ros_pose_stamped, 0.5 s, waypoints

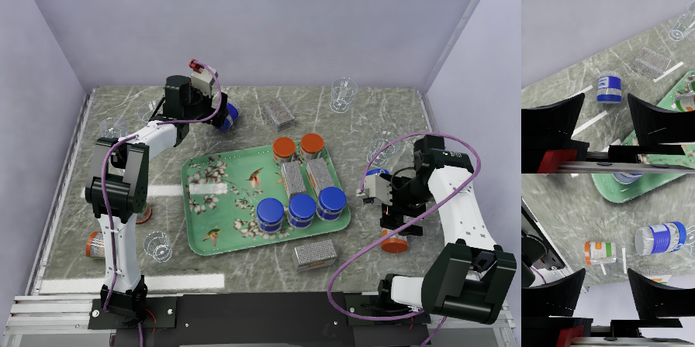R 201 -345 116, 6 21 -98, 99 -16 3, 86. L 564 132 114, 79 -48 -39, -52 -86 2, 86. Camera -180 23 962, 51 -2 -86, -2 -100 2
right_pose: {position: {x: 0.2009, y: -0.3448, z: 0.1158}, orientation: {x: -0.755, y: -0.646, z: -0.091, w: 0.060}}
right_gripper: {position: 0.0858}
left_pose: {position: {x: 0.5639, y: 0.1321, z: 0.1137}, orientation: {x: 0.803, y: -0.220, z: 0.532, w: 0.155}}
left_gripper: {position: 0.0858}

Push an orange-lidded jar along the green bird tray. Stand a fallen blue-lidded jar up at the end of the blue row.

right_pose: {position: {x: 0.1860, y: -0.3556, z: 0.1078}, orientation: {x: -0.759, y: -0.646, z: -0.062, w: 0.059}}
right_gripper: {position: 0.0864}
left_pose: {position: {x: 0.5661, y: 0.1263, z: 0.1084}, orientation: {x: 0.794, y: -0.231, z: 0.538, w: 0.163}}
left_gripper: {position: 0.0863}
